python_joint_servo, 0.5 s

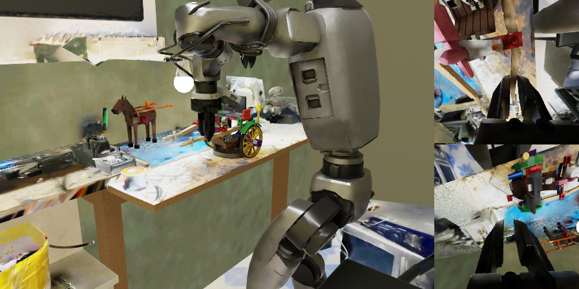R joints -145 -49 118 -6 39 -20 70, 233 -41 234, -3 -1 -100, 27 96 -2, 14. L joints -83 88 -90 -47 -16 52 -52, 186 175 83, 1 -1 -100, -98 21 -1, 10. Camera -363 749 302, 64 -71 -29, -74 -67 0
right.servo_j([-2.525, -0.857, 2.060, -0.109, 0.682, -0.352, 1.219])
right.gripper.move(0.014)
left.servo_j([-1.453, 1.528, -1.568, -0.814, -0.274, 0.913, -0.904])
left.gripper.move(0.010)

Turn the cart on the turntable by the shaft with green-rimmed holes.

left.servo_j([-1.459, 1.536, -1.576, -0.765, -0.237, 0.813, -0.941])
